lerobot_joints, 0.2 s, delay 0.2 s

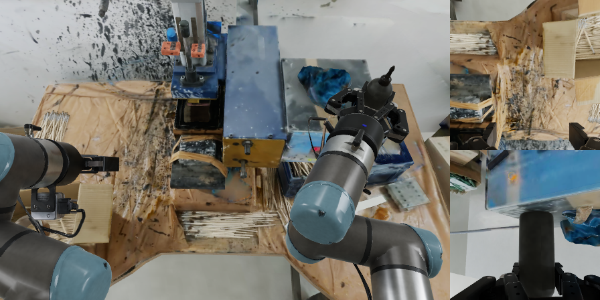R joints 80 -114 125 -181 -109 4, 479 -269 527, 86 -49 -17, 50 87 0, 44. L joints 73 -126 113 -104 -82 -17, 378 290 405, 46 0 -89, -2 100 -1, 88. Camera 81 -5 975, 51 3 -86, 4 -100 -1
{"right_j1.pos": 79.9, "right_j2.pos": -113.9, "right_j3.pos": 125.4, "right_j4.pos": -181.1, "right_j5.pos": -109.4, "right_j6.pos": 3.8, "right_grip.pos": 50, "left_j1.pos": 73.0, "left_j2.pos": -125.5, "left_j3.pos": 112.9, "left_j4.pos": -104.0, "left_j5.pos": -82.4, "left_j6.pos": -16.6, "left_grip.pos": 100}

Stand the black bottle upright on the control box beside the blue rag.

{"right_j1.pos": 79.9, "right_j2.pos": -114.1, "right_j3.pos": 125.5, "right_j4.pos": -181.0, "right_j5.pos": -109.3, "right_j6.pos": 3.7, "right_grip.pos": 91, "left_j1.pos": 73.0, "left_j2.pos": -125.5, "left_j3.pos": 112.9, "left_j4.pos": -104.0, "left_j5.pos": -82.4, "left_j6.pos": -16.6, "left_grip.pos": 61}
